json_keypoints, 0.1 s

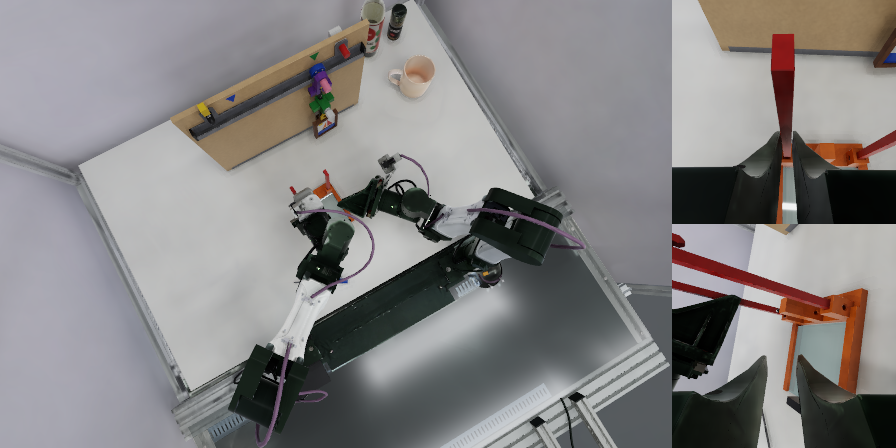R 298 -51 85, 76 63 -16, 18 -45 -87, 23. L 350 54 122, 96 6 -26, 6 -100 -1, 8. Camera 166 55 958, 10 -6 -99, -49 -87 1
{"right": {"points": [206.5, -125.7, 104.4, 294.0, -40.8, 103.7, 302.0, -60.5, 65.7]}, "left": {"points": [234.6, 46.7, 153.1, 351.1, 40.4, 121.6, 349.3, 68.3, 121.8]}}

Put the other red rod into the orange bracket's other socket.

{"right": {"points": [206.5, -125.7, 104.1, 294.0, -40.9, 103.6, 302.0, -60.3, 66.1]}, "left": {"points": [234.3, 47.3, 154.4, 350.6, 44.6, 123.4, 349.4, 64.6, 123.4]}}
